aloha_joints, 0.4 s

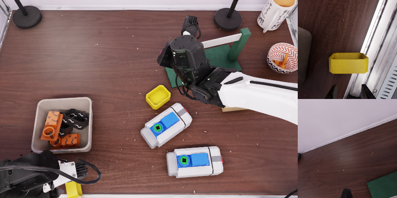R joints 44 115 75 14 25 42, 450 -61 155, 87 26 -41, 5 -89 -45, 0. L joints -71 56 38 -57 0 1, 60 224 98, 8 -25 -97, -95 -31 0, 32. Camera 3 0 723, 43 0 -90, 0 -100 0
[-1.234, 0.972, 0.661, -0.991, 0.002, 0.011, 0.34, 0.767, 2.013, 1.304, 0.242, 0.434, 0.737, 0.00]

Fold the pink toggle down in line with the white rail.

[-1.234, 0.972, 0.661, -0.991, 0.002, 0.011, 0.34, 0.797, 2.060, 1.343, 0.227, 0.439, 0.756, 0.00]
